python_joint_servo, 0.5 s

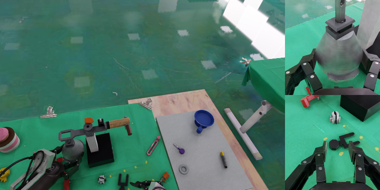R joints 53 -47 -107 53 47 -44 -85, 370 -88 49, 52 69 -50, 80 -60 0, 43. L joints -60 68 123 -27 100 -49 -103, 553 111 72, 76 -49 -42, -54 -84 0, 80. Camera 220 -48 763, 63 -19 -75, -20 -98 7
right.servo_j([0.924, -0.828, -1.875, 0.923, 0.822, -0.762, -1.476])
right.gripper.move(0.043)
left.servo_j([-1.049, 1.191, 2.153, -0.469, 1.743, -0.854, -1.799])
left.gripper.move(0.080)

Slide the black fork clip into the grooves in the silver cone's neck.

right.servo_j([0.896, -0.982, -1.871, 0.733, 0.832, -0.788, -1.439])
right.gripper.move(0.040)
left.gripper.move(0.066)
